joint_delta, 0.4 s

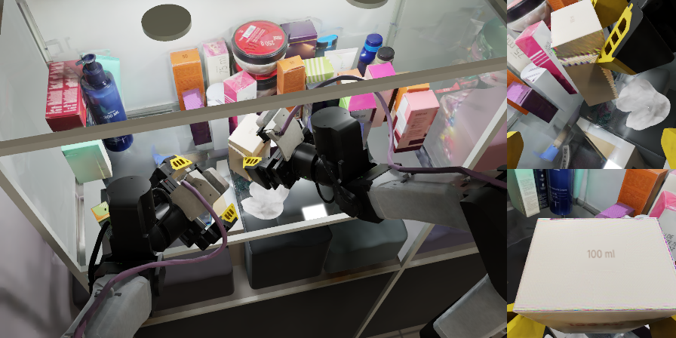R joints 22 89 40 25 -15 -16, 389 -26 141, 72 57 -39, 66 -73 15, 64. L joints -10 71 25 22 32 37, 323 82 146, 66 -66 -35, -75 -55 -37, 93. Camera -101 97 820, 55 -12 -83, -22 -98 0

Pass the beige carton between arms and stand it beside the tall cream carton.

R425463451533221320494 L505588615368627661501
